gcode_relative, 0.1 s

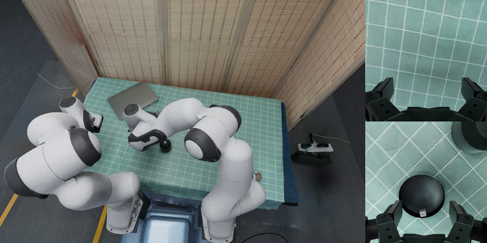R 333 209 84, -1 0 -100, -79 -61 1, 60. L 320 464 133, 0 0 -100, -100 -1 0, 85. Camera -137 -45 1171, 49 2 -87, 8 -100 2

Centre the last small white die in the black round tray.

T1 G91 G1 X0.0 Y3.2 Z-0.8 A0.0 B-0.1 C0.6 S60.2
